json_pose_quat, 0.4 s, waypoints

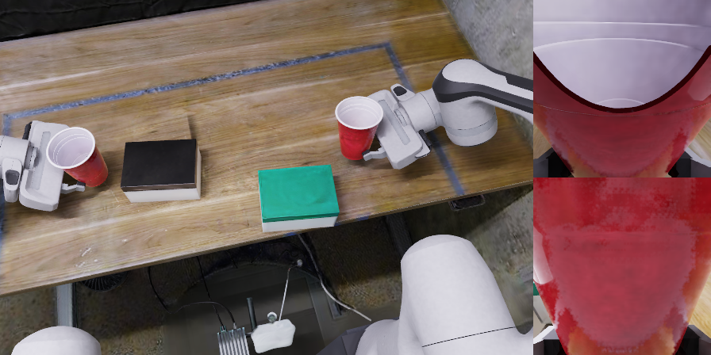R 445 -326 71, -8 93 -36, 98 1 -18, 68. L 525 299 60, -15 -86 -48, -99 17 1, 66. Camera -3 0 882, 45 -11 -89, -23 -97 0
{"right": {"position": [0.445, -0.326, 0.071], "rotation": [0.453, -0.615, -0.548, -0.341], "gripper": 0.068}, "left": {"position": [0.525, 0.299, 0.060], "rotation": [0.393, 0.558, -0.655, 0.325], "gripper": 0.066}}

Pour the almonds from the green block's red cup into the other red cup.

{"right": {"position": [0.435, -0.329, 0.045], "rotation": [0.408, -0.579, -0.579, -0.404], "gripper": 0.064}, "left": {"position": [0.531, 0.301, 0.038], "rotation": [0.382, 0.559, -0.662, 0.321], "gripper": 0.062}}
